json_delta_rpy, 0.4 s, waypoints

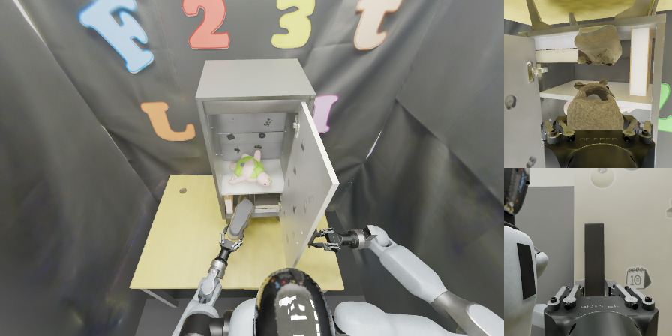R 278 -157 498, -7 98 17, 100 7 0, 30. L 439 144 287, 92 -37 10, 37 93 2, 79. Camera -40 72 1266, 67 -1 -74, -1 -100 0

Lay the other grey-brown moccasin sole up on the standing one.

{"right": {"position": {"x": 4.5, "y": -1.6, "z": 0.0}, "rotation": {"roll": -0.1, "pitch": 0.1, "yaw": -0.9}, "grip": 0.00}, "left": {"position": {"x": 48.2, "y": -18.1, "z": -9.0}, "rotation": {"roll": 0.3, "pitch": -0.6, "yaw": 9.9}, "grip": 0.37}}
